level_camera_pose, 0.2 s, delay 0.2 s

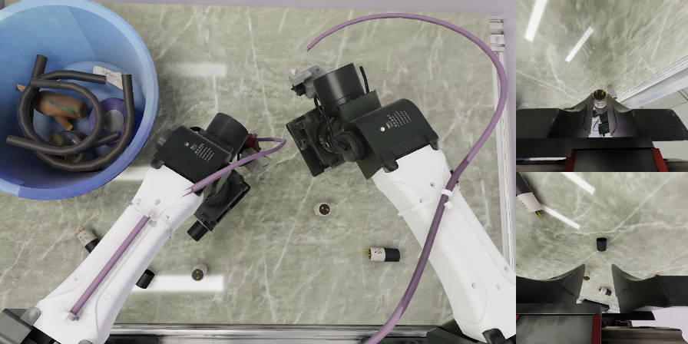R 141 596 96, -12 97 19, 86 0 51, 56. L -73 618 -25, 12 96 -24, 73 -25 -64, 26. Camera 701, 3 99 10, 100 -3 0
R535649274488597519586500551056 L482654244512596476573475436026

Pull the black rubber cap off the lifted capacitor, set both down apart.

L494645239533589468594470515000
